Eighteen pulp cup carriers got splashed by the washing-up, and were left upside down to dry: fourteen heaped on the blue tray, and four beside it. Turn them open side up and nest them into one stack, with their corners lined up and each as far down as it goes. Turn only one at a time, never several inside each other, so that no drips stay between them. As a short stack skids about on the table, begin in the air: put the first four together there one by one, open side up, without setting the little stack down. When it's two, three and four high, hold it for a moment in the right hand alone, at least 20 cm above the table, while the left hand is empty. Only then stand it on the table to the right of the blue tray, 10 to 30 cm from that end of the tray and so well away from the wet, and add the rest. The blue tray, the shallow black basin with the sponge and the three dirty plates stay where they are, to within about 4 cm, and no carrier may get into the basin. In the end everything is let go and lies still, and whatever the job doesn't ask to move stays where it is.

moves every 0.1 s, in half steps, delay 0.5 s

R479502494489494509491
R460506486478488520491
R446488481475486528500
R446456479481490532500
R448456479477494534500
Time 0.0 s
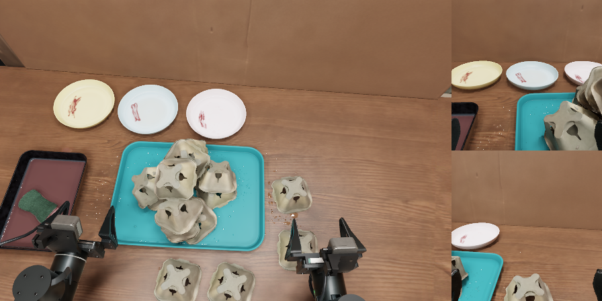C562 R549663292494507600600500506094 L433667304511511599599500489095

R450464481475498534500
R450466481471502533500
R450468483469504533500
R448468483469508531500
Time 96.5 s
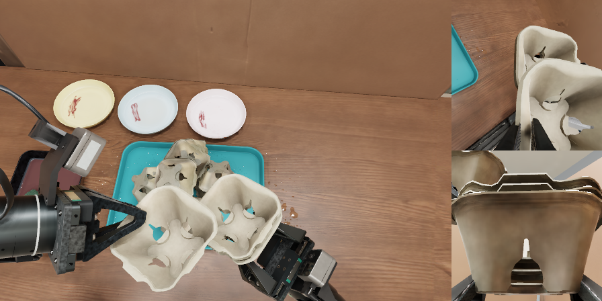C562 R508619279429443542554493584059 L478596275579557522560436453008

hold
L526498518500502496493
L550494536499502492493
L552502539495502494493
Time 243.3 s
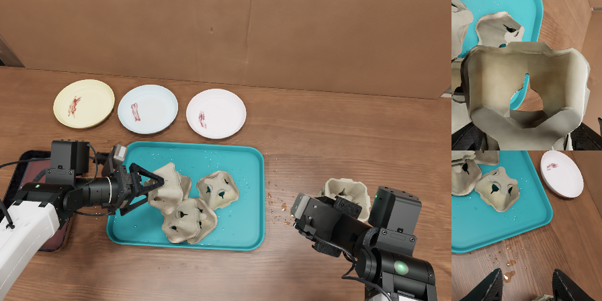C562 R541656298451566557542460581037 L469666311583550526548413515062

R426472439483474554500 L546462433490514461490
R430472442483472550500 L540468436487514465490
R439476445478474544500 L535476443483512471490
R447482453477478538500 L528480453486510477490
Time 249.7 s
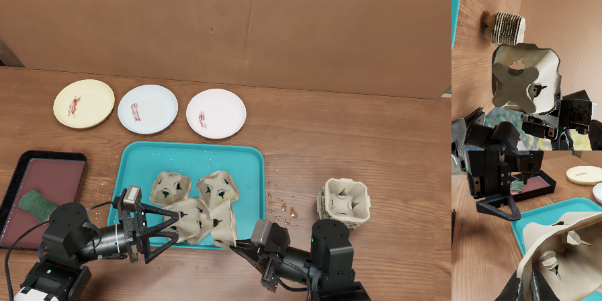C562 R510661282414538534540506592008 L479658289595519525514403521086

R582450543535516446493 L460544542515506555500
R586454542531514445493 L460544540513510555500
R586458542525512443493 L459546538511516553500
R586458542523510444493 L459548538509520553500
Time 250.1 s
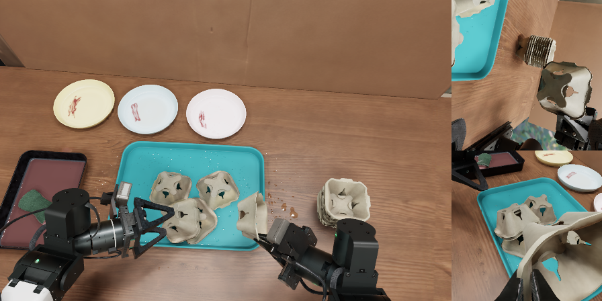C562 R523660285429551548550488586008 L474664294586541530535409522086

R588458542519508442493 L461550534505524552500
R590460540515508442493 L463548532502528548500
R592458540511506441493 L479556528502530542500
R594458539507506441493 L492566525502530538500
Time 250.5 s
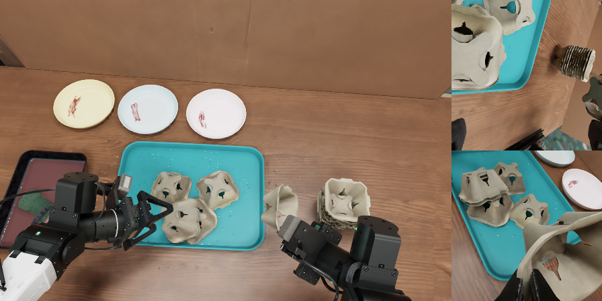C562 R535660288448565556551471581008 L470671297575561525557421523086

R594460539505504441493 L495552513501522528500
R596458539503502442493 L492532505502516518500
R596460537497500444493 L490512505505510512500
R596462537495500444493 L492508503505508510500
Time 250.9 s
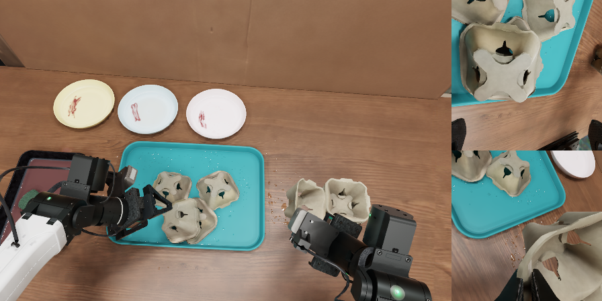C562 R547660292469578555543460581008 L467678302562577515574436519086

R592464538493498448493 L492510501503508508500
R586466534494498454493 L492510501503508508500
R573464531496498462493 L494508501503506506500
R557470527501498470493 L496506500500504504500
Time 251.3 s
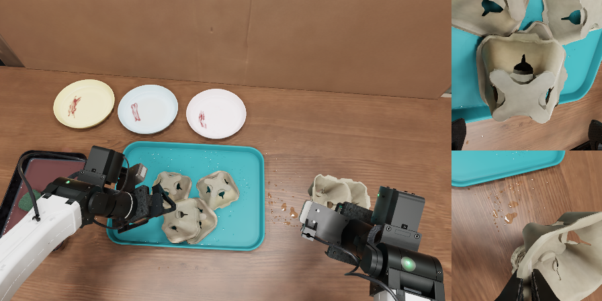C562 R559661295490588547531458585008 L467684303557582510580442515086

R542474524506500477493 L498502500
R534476525508500483493 L498502500
R529478527511502485493
R526482526511502489493
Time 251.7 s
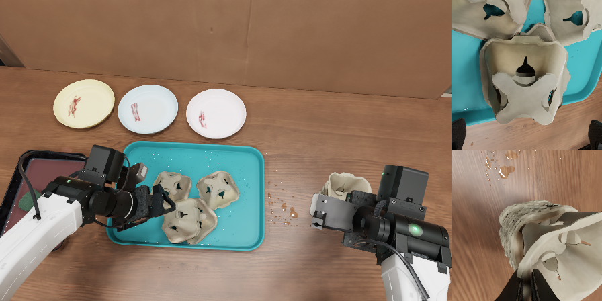C562 R570662298508593536520463591008 L466684303555583510582444512086

R522484522509502489493
R520492518507502491493
R520494518505502491493
R518488518507502493493
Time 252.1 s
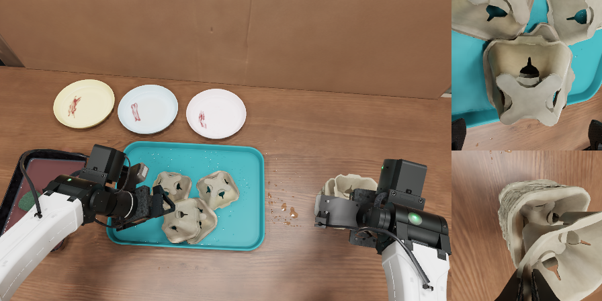C562 R573663299515593533515465593008 L466685303554584509583445511086

R516482519510502495493
R512478519512502497493
R512478519512502497493
R510476519512502497493
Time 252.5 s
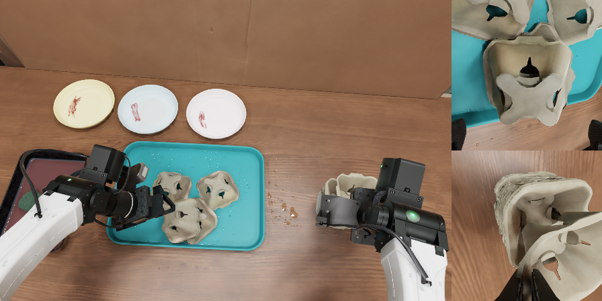C562 R575665299518593531513466593008 L466685303554584509583445511086

R510476519512502497493
R507478515510502499493
R507480513508502499493
R505480512508502499493
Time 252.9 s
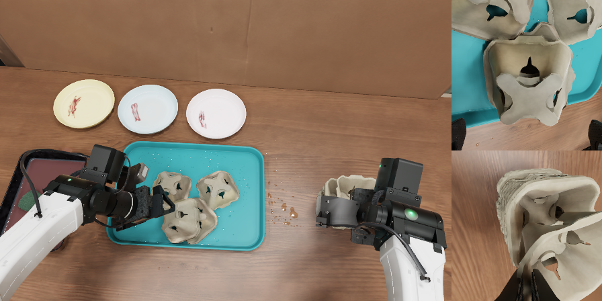C562 R575665299519593530512467594008 L466685303554584509583445511086

R505482512508502499493
R505486508
R502492502
R500494502
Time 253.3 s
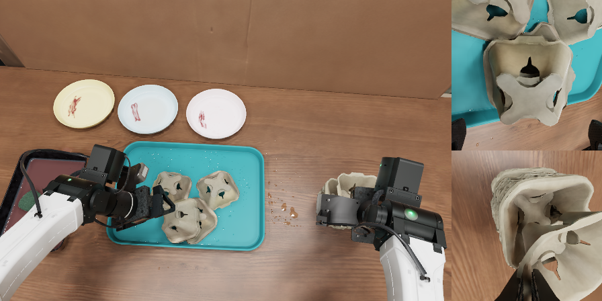C562 R576665300520593532512465593008 L466685303554584509583445511086

R498496500
R498496500
hold
hold
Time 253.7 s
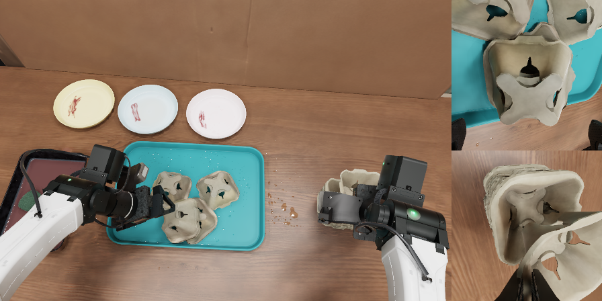C562 R577663301521592534512463592008 L466685303554584509583445511086

hold
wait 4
R486518503502502498493 L516522501
R474536504506504497493 L532544501
R476556496502506498493 L534554497
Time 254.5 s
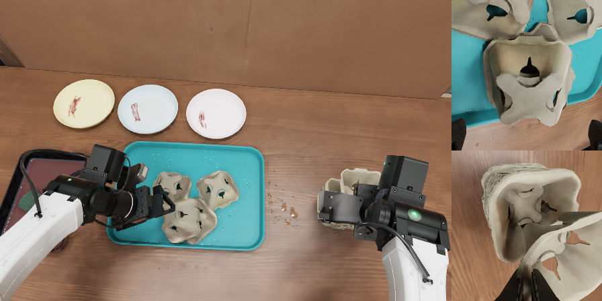C562 R577663301521591535512462592008 L466685303554584509583445511086

R484570483494506499493 L525562484492498503500
R496562482492506499493 L513552485494496505500
R498552482492504499493 L507544487494496505500
R496544482492502499493 L499532486495498507500
R497540484492502499493 L495526486497498506500
R497534484492500499493 L495520488499500506500
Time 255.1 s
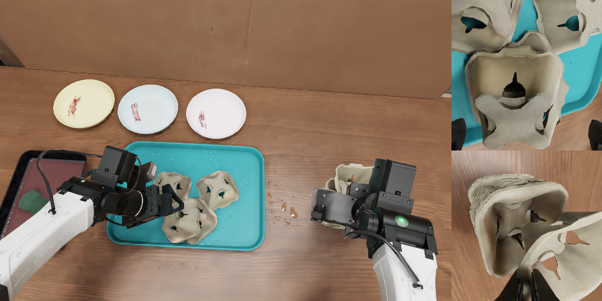C562 R574666304522588542513455588008 L472690305556582510582443509086

R495528484492500499493 L493520489
R495526484492500499493 L493518489
R495526484492500499493 L493518489
R495526484492500499493 L495514490498500504460
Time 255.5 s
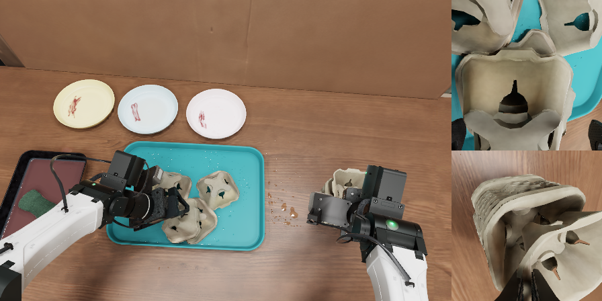C562 R574670304523588541515455588008 L474693305556582510582443511086

R495524484492500499493 L497510494500500502460
R497518488494500499493 L498504498500500502460
R499510494 L498504498500500502460
R500506496 L498502498500500502460
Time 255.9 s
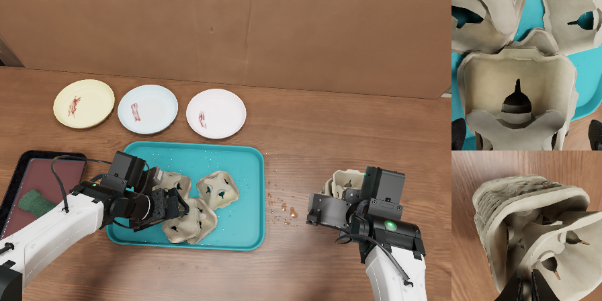C562 R574671304523588541515455588008 L473694304555583509582444511086

L498504496498500502460
R500502498498500500526 L501488508504500500490
R500502500498500502526 L506474518510500497490
R500502500498500502517 L497460514510500497490
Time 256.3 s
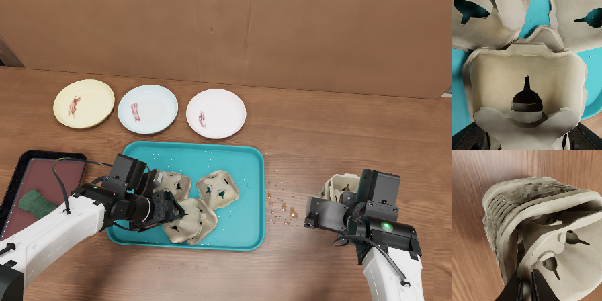C562 R573673302523589538514458589008 L473695304555583509583445511059

L491446513510500497490
R493466487500500504505 L483424514510500495490
R485430473503500508505 L480408522513500493490
R476408482520502520500 L486406523516502480490
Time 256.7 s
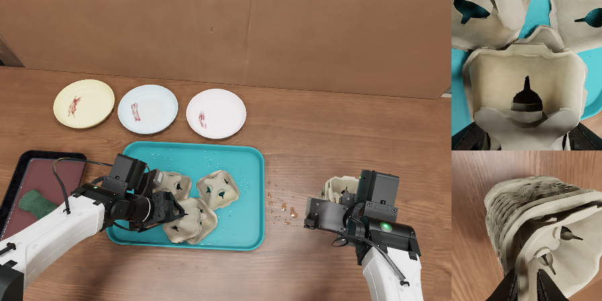C562 R574674302524589538514458590032 L473695304555583509583445511059

R468404499535502531500 L496412520517504470490
R453432492532502543500 L507420509515506464490
R441448491529500550500 L514420503514506460490
R433454490527498552500 L520420496512506459490
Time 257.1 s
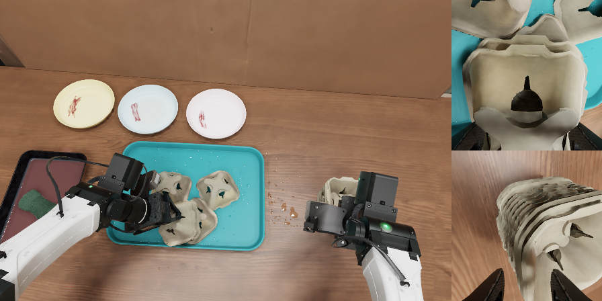C562 R572673297522592532515465592037 L470690302552585507584447513059

R426460487523496554500 L523426490510506459490
R424470483519494556500 L527434483508508459490
R422478479516494559500 L526438481506506459490
R420482477514492561500 L528438481506504457490
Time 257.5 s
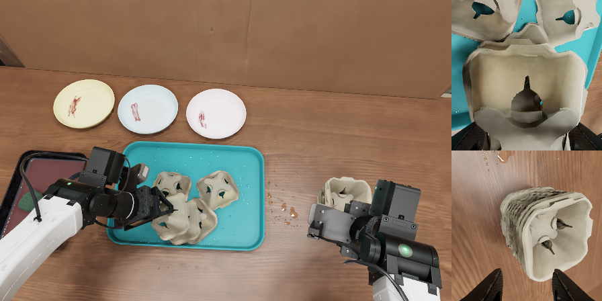C562 R568662294509589545524454586037 L469682303562578511577437511059

R418480478512490561500 L528436479504504457490
R415478476510488561500 L528438477502504458490
R415476476508488562500 L528440477500504458490
R417474474506486562500 L530440475498504458490
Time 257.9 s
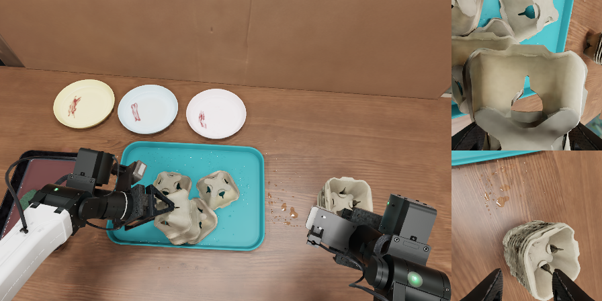C562 R558658291488583555535452580037 L472674301574567512566425507059

R419474473504486562500 L529442471498504458490
R417472472502484560500 L529442469496506458490
R417470472500482560500 L531446463492508461490
R417468472497478558500 L531448463490508461490
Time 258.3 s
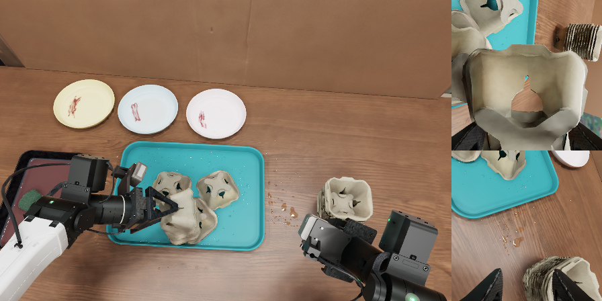C562 R547657287465573558544458579037 L475668299584552514552415504059

R417468470495476559500 L531448463490508463490
R417468468493474557500 L529452461487508463490
R418470465487472557500 L527456461485510465490
R424472465483472554500 L523462462483510469490
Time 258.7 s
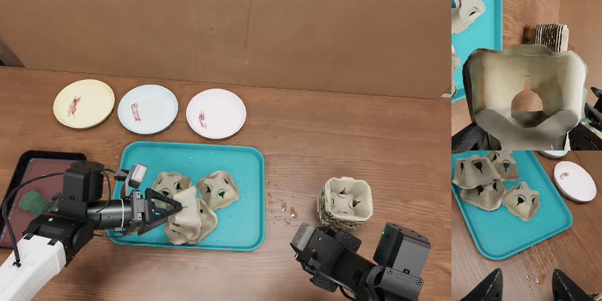C562 R537655284444560557549469581037 L479662297592536516536407500059

R433478466480474548500 L519468466481508474490
R445480469480476540500 L516474472482508478490
R453488474479480532500 L512480481484506483490
R462492479480484524500 L509488487485506487490
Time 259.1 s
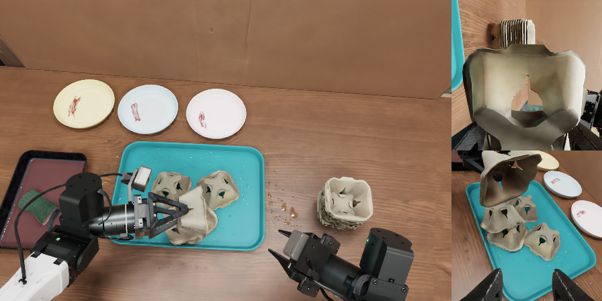C562 R525652281425544550545478587037 L484655294597517516517402495059

R468496483482488518500 L507490489489504491490
R475496488485490515500 L507490491491502493490
R477498490487492513500 L505488493495502492490
R479500490489492511500 L506488495497502492490
